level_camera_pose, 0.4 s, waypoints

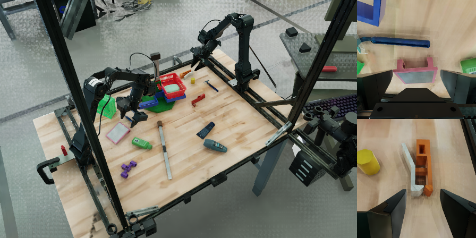R 94 999 1321, -61 70 -38, -53 -1 85, 35. L -252 988 881, -37 87 -34, 68 0 -73, 77. Camera 1036, 0 74 67, 100 0 0
R523750580439570462447499585035 L437747470463587466568500427077

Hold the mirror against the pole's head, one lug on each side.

R524750580439570462447500585035 L436749471464586465571501429077
